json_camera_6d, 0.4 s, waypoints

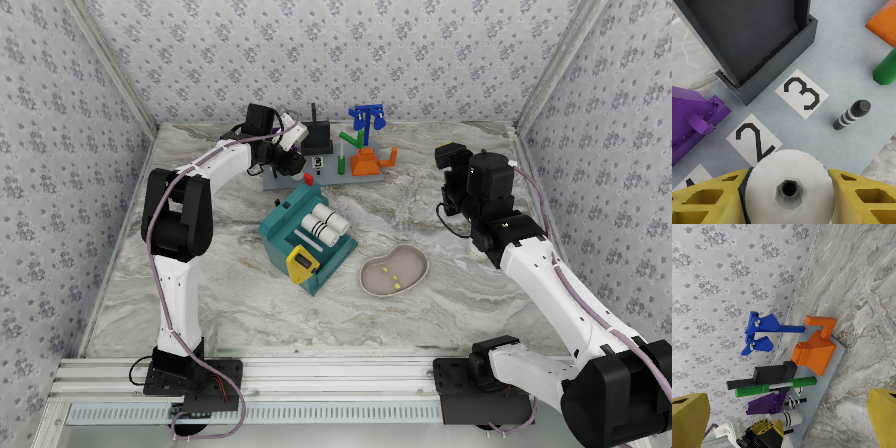R 231 -112 770, -12 -54 83, 31 77 55, 80. L -114 -176 996, 42 -4 91, 76 56 -33, 36. Camera 855, -1 -50 -86
{"right": {"position": [0.231, -0.112, 0.770], "rotation": [0.942, -0.327, -0.073, 0.311, 0.774, 0.552], "gripper": 0.080}, "left": {"position": [-0.114, -0.176, 0.996], "rotation": [0.493, -0.827, -0.269, 0.761, 0.560, -0.328], "gripper": 0.036}}

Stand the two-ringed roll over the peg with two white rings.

{"right": {"position": [0.230, -0.112, 0.770], "rotation": [0.942, -0.329, -0.074, 0.313, 0.774, 0.551], "gripper": 0.080}, "left": {"position": [-0.115, -0.175, 0.996], "rotation": [0.493, -0.827, -0.269, 0.761, 0.560, -0.328], "gripper": 0.054}}
